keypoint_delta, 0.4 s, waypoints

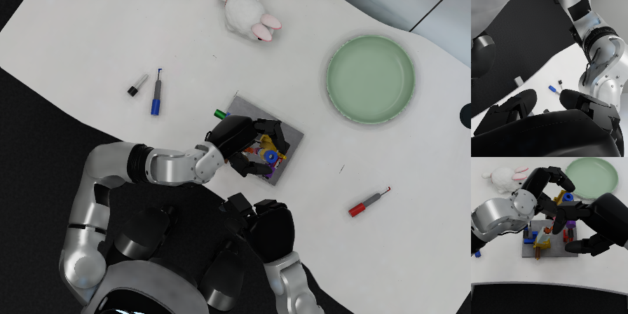R -13 1083 -18, -69 64 35, -23 -65 73, 27, tips -10 56 134, -11 92 132, -47 33 64. L 69 1128 82, 76 47 -44, 53 -6 85, 33, tips 6 60 125, 8 102 132, 44 39 55. Camera 1392, 0 100 7, 100 0 0

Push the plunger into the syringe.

R500500500502504495499496505t500500500i500499500m500500500 L500498500505499506497501494t500500500i500500500
